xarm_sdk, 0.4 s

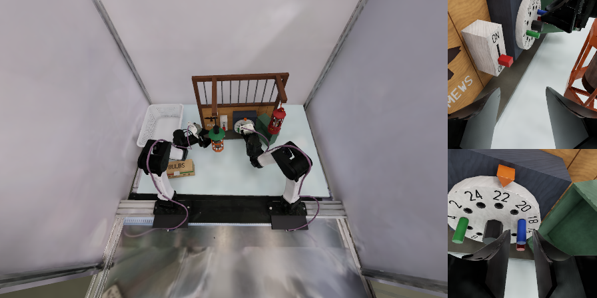R 437 -128 142, 100 2 -3, 3 -94 33, 27. L 391 106 141, 45 -89 1, -89 -45 -1, 60. Camera -180 7 961, 50 2 -86, 1 -100 -2
right.set_servo_cartesian([437.2, -127.5, 141.6, 94.5, -70.8, 86.7])
right.set_gripper_position(275)
left.set_servo_cartesian([390.8, 106.5, 141.2, -57.2, -89.5, 174.2])
left.set_gripper_position(601)

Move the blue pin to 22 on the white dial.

right.set_servo_cartesian([436.9, -127.6, 139.3, 95.9, -70.5, 85.5])
right.set_gripper_position(280)
left.set_servo_cartesian([390.8, 106.5, 141.3, -57.4, -89.4, 174.4])
left.set_gripper_position(603)
